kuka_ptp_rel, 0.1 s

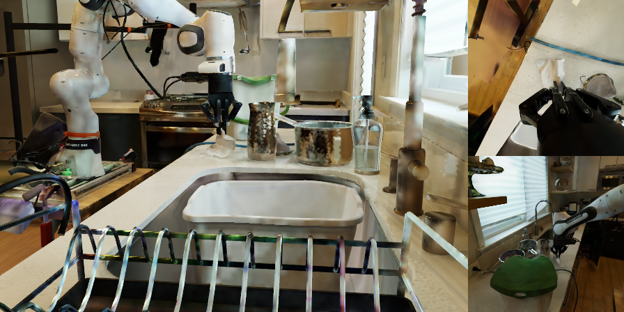R joints -7 11 -12 -113 3 125 34, 570 -180 75, 1 1 -100, 82 58 1, 9. Camera 907 -1489 252, -22 96 -19, 98 22 0

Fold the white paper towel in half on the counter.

PTP_REL {A1 -0.01, A2 0.07, A3 0.00, A4 0.04, A5 0.02, A6 0.01, A7 -0.02}
GRIP(0.0)
